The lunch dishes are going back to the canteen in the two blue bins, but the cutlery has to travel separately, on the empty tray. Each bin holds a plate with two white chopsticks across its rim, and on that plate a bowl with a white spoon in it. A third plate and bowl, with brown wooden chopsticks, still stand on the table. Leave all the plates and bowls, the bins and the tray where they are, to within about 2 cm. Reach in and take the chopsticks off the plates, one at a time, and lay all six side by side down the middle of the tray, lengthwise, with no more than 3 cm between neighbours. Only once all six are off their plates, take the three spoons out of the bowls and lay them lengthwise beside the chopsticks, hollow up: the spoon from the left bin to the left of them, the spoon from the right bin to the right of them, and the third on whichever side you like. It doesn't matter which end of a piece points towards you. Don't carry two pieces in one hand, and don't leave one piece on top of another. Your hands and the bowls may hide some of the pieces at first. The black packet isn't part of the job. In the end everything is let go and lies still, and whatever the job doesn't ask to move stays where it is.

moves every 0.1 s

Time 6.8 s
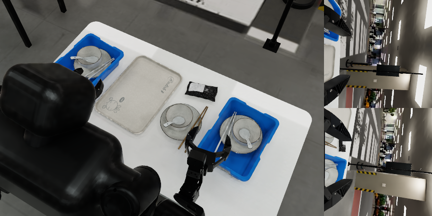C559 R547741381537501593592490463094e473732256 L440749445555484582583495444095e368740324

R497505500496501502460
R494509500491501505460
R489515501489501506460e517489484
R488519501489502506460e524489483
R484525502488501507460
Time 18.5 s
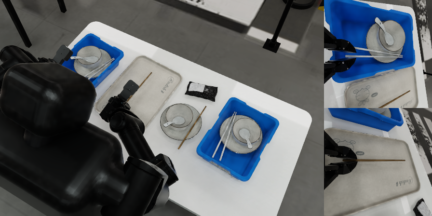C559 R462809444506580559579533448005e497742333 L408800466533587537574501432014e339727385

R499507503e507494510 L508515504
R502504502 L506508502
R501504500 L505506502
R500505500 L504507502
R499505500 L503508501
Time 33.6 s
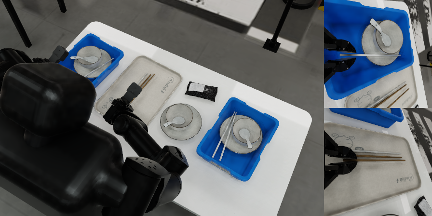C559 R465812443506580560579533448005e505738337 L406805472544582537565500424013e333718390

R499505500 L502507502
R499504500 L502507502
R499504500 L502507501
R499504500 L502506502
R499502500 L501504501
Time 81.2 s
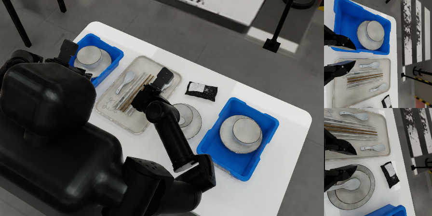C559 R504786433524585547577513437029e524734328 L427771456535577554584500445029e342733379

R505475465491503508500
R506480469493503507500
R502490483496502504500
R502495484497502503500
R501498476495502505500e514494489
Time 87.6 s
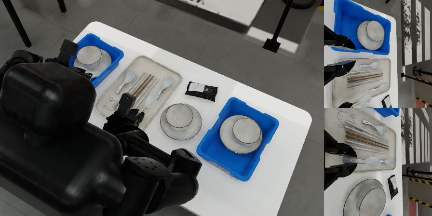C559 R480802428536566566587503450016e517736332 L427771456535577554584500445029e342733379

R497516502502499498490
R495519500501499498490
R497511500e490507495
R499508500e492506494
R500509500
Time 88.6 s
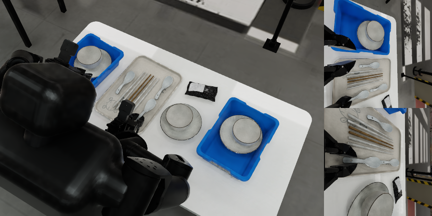C559 R479812429537564568587502451016e511739331 L427771456535577554584500445029e342733379

R499504500
hold
hold
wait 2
R499500500500500500515
R499500500500500500515
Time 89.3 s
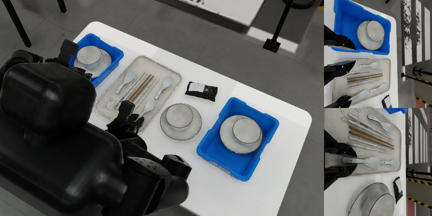C559 R479813429537564568587502451021e510740331 L427771456535577554584500445029e342733379

R499500500500500500512
R500500500500500500505
hold
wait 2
R500493500
R500487500
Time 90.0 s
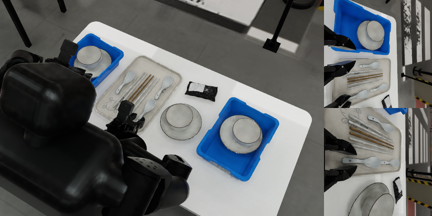C559 R479811429537564568587502451029e512739331 L427771456535577554584500445029e342733379

R503475499500499500500
R506467497499499500500
R512460491497497501500
R515457485496495502500
R521456483496496502500e538484481
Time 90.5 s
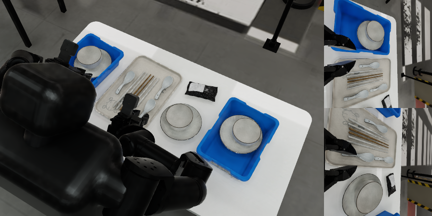C559 R485795423533568565589500455029e526733328 L427771456535577554584500445029e342733379

R519456482496496503500e534484479
R520457481496496503500
R521456481496495502500
R520460483496495502500
R520464484496495502500
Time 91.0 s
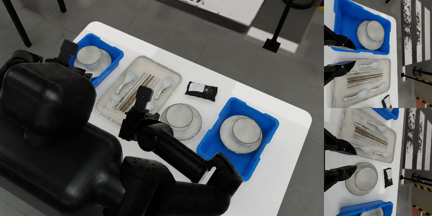C559 R494775412524576560593500463029e542722319 L427771456535577554584500445029e342733379

R512479491498498501500
R504490500e502499496
R498498500
hold
hold
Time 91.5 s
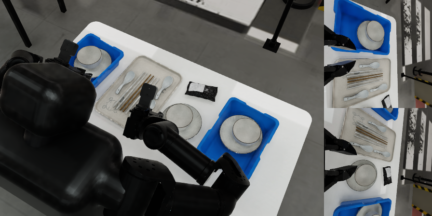C559 R497772411523577560593500464029e545719317 L427771456535577554584500445029e342733379

hold
hold
hold
hold
hold
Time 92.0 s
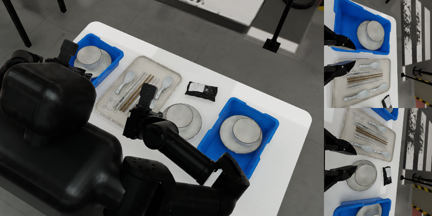C559 R497771411523577560593500464029e545719317 L427771456535577554584500445029e342733379

hold
hold
hold
hold
hold
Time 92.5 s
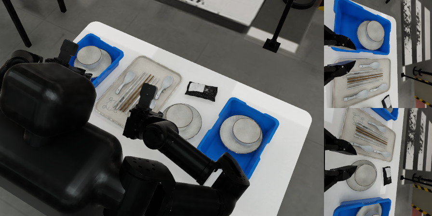C559 R497771411523577560593500464029e545719317 L427771456535577554584500445029e342733379

done
